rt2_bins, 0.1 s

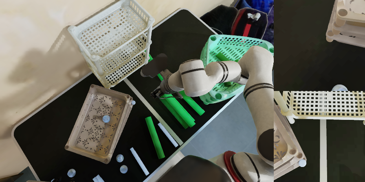R 328 -220 179, 27 1 -96, 4 -100 1, 33. L 297 303 69, 28 -29 -92, -72 -69 0, 47. Camera 190 5 908, 25 -21 -95, -64 -77 0

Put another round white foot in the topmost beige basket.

0 128 128 128 128 128 128 122 129 126 122 128 128 128 70
